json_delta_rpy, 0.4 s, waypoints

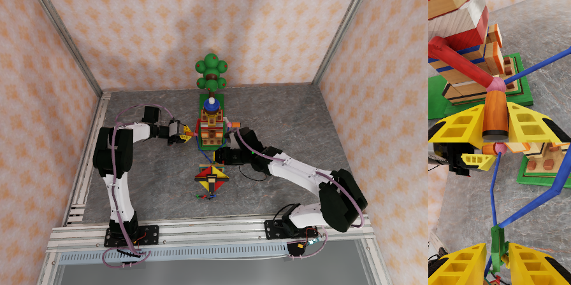R 258 -36 133, 35 68 -64, 25 -73 -64, 22. L 406 87 76, 5 -94 -33, -96 3 -26, 20. Camera -175 4 956, 52 -3 -85, -5 -100 0

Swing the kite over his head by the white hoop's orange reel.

{"right": {"position": {"x": -6.1, "y": -15.3, "z": 31.6}, "rotation": {"roll": 0.5, "pitch": -3.9, "yaw": 1.2}, "grip": 0.28}, "left": {"position": {"x": -0.2, "y": -0.1, "z": 0.0}, "rotation": {"roll": 0.0, "pitch": 0.2, "yaw": 0.0}, "grip": 0.15}}
